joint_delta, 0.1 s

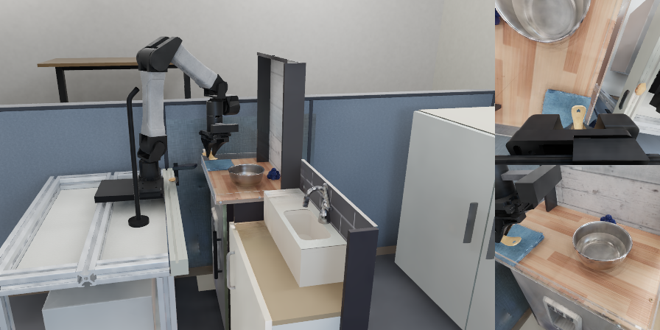R joints 30 94 57 -57 4 105, 214 158 50, -3 -10 -99, -96 -26 5, 16. Camera 60 -1279 486, 19 93 -32, 98 -20 0

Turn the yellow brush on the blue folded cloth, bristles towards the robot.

R511477517498501376493
